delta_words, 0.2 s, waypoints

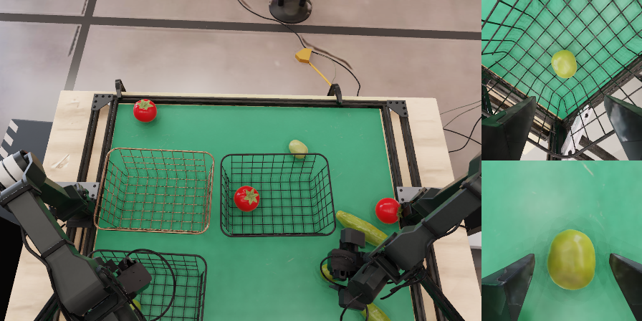R 258 982 130, -41 91 2, 15 5 99, 69. L -246 856 41, -9 99 -8, 67 0 -74, 61. Camera 1019, 2 91 41, 100 -2 0

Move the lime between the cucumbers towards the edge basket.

R left 5 down 11 tipaway 0 close 40 L right 0 tipaway 0 open 1
